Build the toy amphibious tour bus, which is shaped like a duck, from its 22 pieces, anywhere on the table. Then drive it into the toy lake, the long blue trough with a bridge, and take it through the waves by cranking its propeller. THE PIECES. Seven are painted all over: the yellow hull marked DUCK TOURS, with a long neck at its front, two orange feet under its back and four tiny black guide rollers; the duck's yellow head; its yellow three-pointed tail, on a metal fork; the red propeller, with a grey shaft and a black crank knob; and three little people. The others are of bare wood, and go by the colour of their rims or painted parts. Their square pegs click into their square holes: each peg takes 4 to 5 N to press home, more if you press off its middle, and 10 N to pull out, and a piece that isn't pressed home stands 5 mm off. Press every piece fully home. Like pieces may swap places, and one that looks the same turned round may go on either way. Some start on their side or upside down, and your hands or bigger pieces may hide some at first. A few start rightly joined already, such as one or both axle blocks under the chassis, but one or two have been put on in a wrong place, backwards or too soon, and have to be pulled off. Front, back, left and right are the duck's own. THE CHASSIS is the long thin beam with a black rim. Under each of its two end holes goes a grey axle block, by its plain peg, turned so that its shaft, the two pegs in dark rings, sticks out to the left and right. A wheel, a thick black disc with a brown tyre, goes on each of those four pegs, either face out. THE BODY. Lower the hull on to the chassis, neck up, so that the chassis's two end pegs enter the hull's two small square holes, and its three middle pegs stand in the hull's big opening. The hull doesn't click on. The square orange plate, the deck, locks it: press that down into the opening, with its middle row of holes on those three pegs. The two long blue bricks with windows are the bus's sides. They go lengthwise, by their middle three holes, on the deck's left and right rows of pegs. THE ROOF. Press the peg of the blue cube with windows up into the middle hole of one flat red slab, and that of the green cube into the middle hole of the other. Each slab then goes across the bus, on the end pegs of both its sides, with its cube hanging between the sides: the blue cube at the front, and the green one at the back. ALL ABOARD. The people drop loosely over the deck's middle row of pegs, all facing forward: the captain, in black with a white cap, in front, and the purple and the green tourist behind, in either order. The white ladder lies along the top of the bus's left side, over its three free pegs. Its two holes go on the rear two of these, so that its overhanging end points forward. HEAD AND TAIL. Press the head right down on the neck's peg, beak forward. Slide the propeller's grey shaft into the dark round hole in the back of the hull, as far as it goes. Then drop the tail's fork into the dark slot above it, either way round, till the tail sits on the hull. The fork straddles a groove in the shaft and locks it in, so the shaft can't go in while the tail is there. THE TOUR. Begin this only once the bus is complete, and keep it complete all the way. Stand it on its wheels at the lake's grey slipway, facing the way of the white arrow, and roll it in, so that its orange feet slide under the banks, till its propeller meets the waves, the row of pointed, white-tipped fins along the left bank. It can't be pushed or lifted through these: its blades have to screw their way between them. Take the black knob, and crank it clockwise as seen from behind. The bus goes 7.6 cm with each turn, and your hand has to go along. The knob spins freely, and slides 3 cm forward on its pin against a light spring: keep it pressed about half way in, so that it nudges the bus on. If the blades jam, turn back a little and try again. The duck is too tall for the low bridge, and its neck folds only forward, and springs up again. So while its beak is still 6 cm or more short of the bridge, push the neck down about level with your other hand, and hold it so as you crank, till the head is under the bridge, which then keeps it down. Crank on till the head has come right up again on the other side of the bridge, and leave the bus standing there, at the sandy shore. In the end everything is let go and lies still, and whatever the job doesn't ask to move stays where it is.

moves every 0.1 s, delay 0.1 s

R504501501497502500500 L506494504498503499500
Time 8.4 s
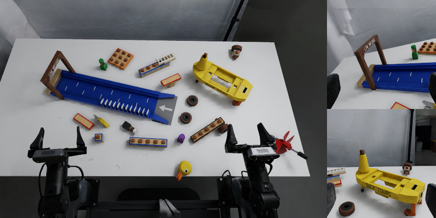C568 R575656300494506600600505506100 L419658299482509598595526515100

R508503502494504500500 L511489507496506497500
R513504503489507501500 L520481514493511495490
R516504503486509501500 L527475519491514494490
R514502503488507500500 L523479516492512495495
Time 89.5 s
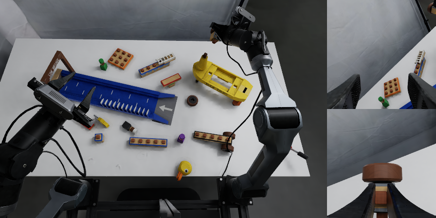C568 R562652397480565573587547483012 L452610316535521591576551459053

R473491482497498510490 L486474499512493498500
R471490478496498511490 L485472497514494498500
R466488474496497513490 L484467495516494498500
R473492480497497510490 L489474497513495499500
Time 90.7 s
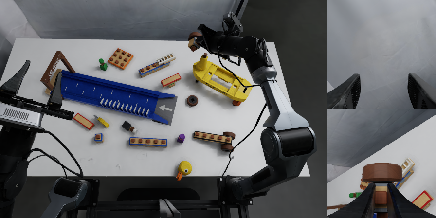C568 R538640375452560564568571484012 L441586310520481596582557494053

R476499473493497510490 L498480491513498502495
R475500470492496510490 L499481489514499503495
R471501464490495512490 L500478487516499503500
R477502472492496509490 L500483490513499502500
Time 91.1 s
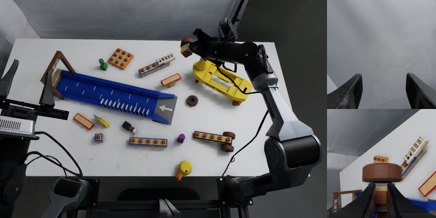C568 R531638365443558558561577482012 L440580306519468593581558503049

R478503471491496509490 L501484490513499502500
R477503468490496510490 L502485490514499503500
R474504462488495512490 L503484488516499504500
R479504470491496509490 L502487490513499503500
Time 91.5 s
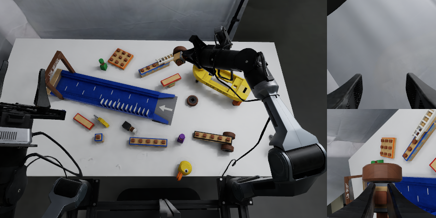C568 R525637357436557552555581479012 L440576303520457588581558510049

R480505469490496509490 L506490491513500504500
R479506466489496509490 L510493491513501505500
R477507460487495511490 L513494491515502506500
R482506470489496508490 L511495492511502505500
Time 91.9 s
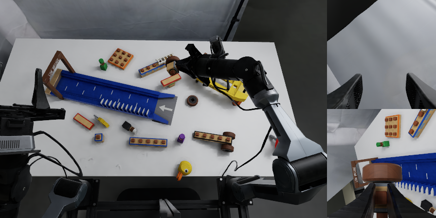C568 R518638345428554543546584472012 L441572300522445581578559520049

R483506468489496508490 L517500494509505507500
R483507464487495509490 L524507495508508509500
R481509458485495510490 L530511496508510510500
R481509455484494511490 L534518498506513510500
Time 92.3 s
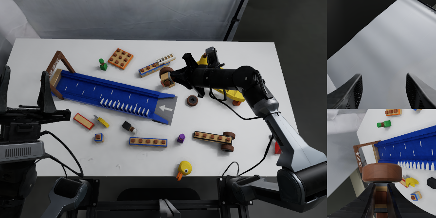C568 R514638335421551535540585465012 L446572298529439574575563523049

R481509454484494511490 L537523500504515511500
R483509456484495510490 L537527503501515511500
R485509455483495510490 L537532504498516512500
R486509454483495510490 L536535504496516511500
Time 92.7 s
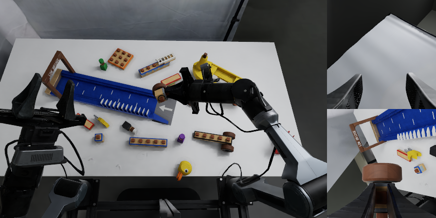C568 R509640321415547523533583454012 L456578297545440566569570517049

R488509456483495510490 L534535504495515510500
R489509459484496509490 L532538504494515510500
R491508462484496508490 L531541503492515510500
R492507466485496507490 L530540502492515509500
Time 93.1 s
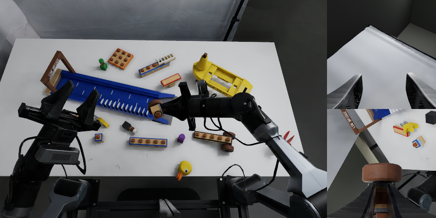C568 R506643308410541513527578443012 L465589298560448561563577504049

R494506471488497506490 L528542502490515509500
R495505476490497505490 L526543501489515508500
R496504481491498504490 L524541499489514508500
R497504487493498503490 L522543498488514508500
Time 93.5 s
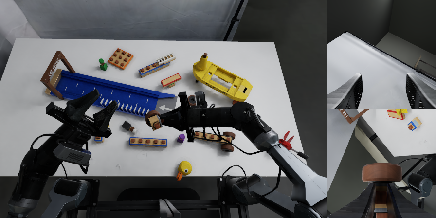C568 R505644300407537508524573436012 L473601298573459555555582488049

R497503491495498502490 L521545497487514508500
R497503493496498501490 L519541497488512506500
R498503494496498501490 L518543496486512506500
R498503494497498500490 L517545495485513506500
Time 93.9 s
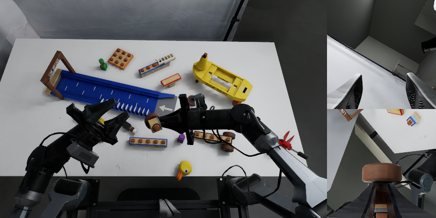C568 R505644299407535506523572434012 L478613297582471550547584472049

R498503495497498500490 L516540493486513506500
R498503495497498501490 L514542492485512506500
R498503495496498501490 L512541493484511505500
R498503495497498500490 L511539493485510505500
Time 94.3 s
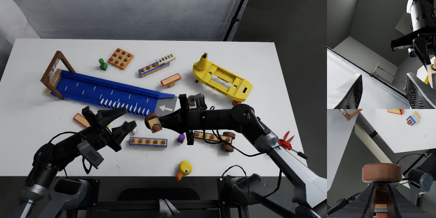C568 R504644298407535506523572434012 L483625295588483544538581456049

R498503495497499500490 L509535494486509504500
R498504496497499500490 L507530495488507503500
R498504496497499500490 L506526495489506502500
R499504497497499500490 L505522495490505502500
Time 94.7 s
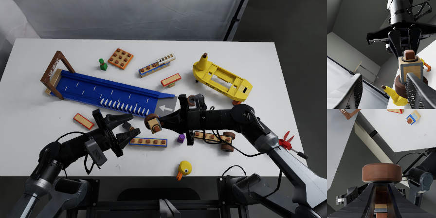C568 R504644298406535506523572434012 L485634294592491539531576444049

R499504497497499500490 L504519496491505502500
R499504497497499500490 L503515496493504501500
R498504496497499500490 L503513496494504501500
R498504496497499500490 L503514496493504501500
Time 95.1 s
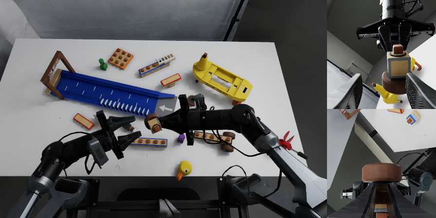C568 R504644298406535506523572434012 L485638293593495537529573438049

R499504497497499500490 L503514496493504501500
R499504497497499500490 L503515495493504501500
R499503497497499500490 L503513495494503501500
R499503497497499500490 L503510496495503500500
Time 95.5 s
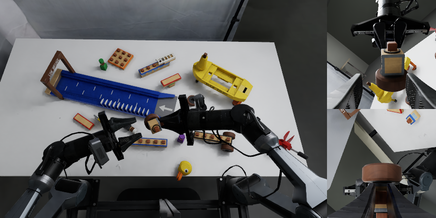C568 R504644298407535506523572434012 L486641293593497536527571435049

R499503497497499500490 L502507497496502500500
R499504497 L502506497496502500500
R499503497 L502506497497502500500
R499503498 L502506497497502500500
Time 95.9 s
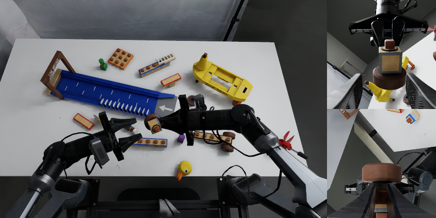C568 R504644298406535505523571434012 L486642293593497536527570434049

R499503498 L502505497497502500500
R499503498 L502505497497502500500
R499503498 L502505497497502500500
R499503498 L502505498497502500500
R499503499 L502505498497502500500
R499503499 L502505497497502500500
R499503499 L502505497497502500500
R499503499 L502505497497502500500
R499503500 L502505498497502500500
R499503500 L502505497497502500500
R499502500 L502504497497502500500
R499502500 L502504497497502500500
R499502500 L502503497498502500500
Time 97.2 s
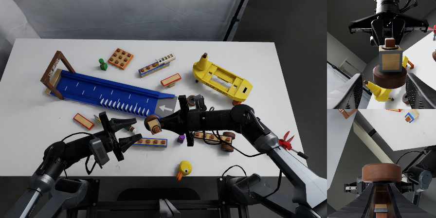C568 R504644297406535505523571433012 L486642293593498536527570434049

R499502500 L502503497498502500500
R499502500 L502504497498502500500
R499502500 L502504497498502500500
L502503497498502500500
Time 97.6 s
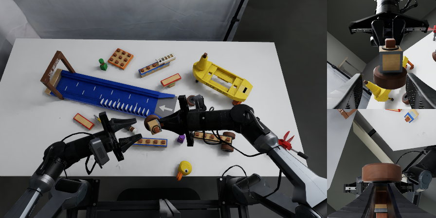C568 R504644297406535504523570433012 L486642293593498536527570434049

L502503497
L502503497498502500500
L502503497498502500500
L502503497498502500500
L502503498
L502503498
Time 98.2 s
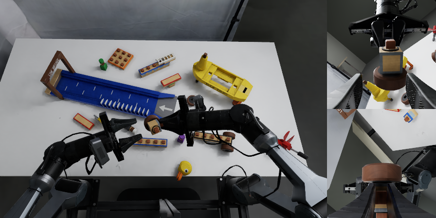C568 R504644297407535504524570433012 L486642293593498535527569433049

L501502498
hold
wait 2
L505500500500500501500
L509498500500499502500
